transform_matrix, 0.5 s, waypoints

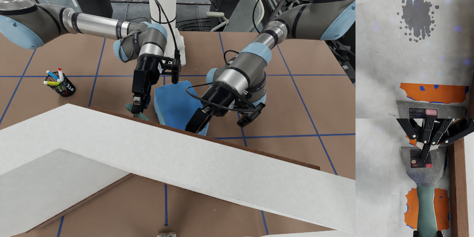R 619 -69 350, 99 -17 1, 0 0 100, 27. L 706 43 348, 69 -69 -21, 15 -15 98, 1. Camera 803 9 703, -41 7 -91, 6 100 5
right matrix: 0.172 -0.005 0.985 0.619 0.985 0.001 -0.172 -0.069 0.000 1.000 0.005 0.350; gripper: 0.027
left matrix: 0.706 0.150 0.692 0.706 0.708 -0.154 -0.689 0.043 0.003 0.977 -0.215 0.348; gripper: 0.001

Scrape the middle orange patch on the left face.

right matrix: 0.173 -0.003 0.985 0.629 0.985 -0.001 -0.173 -0.039 0.002 1.000 0.003 0.352; gripper: 0.000
left matrix: 0.706 0.150 0.692 0.717 0.709 -0.154 -0.689 0.075 0.003 0.977 -0.215 0.349
